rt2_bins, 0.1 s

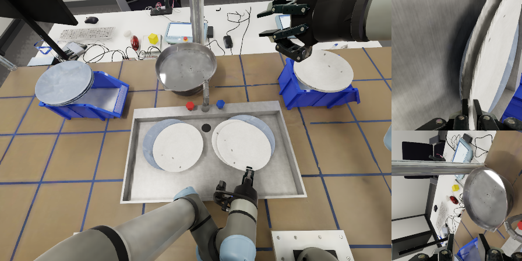R 549 -146 482, 72 44 -54, -47 -27 -84, 31. L 329 -181 67, 72 -35 -60, 61 -8 79, 9. Camera 227 -10 687, 41 4 -91, -2 -100 -6

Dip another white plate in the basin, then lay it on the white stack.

0 128 128 128 128 128 128 166 128 128 134 128 126 128 254
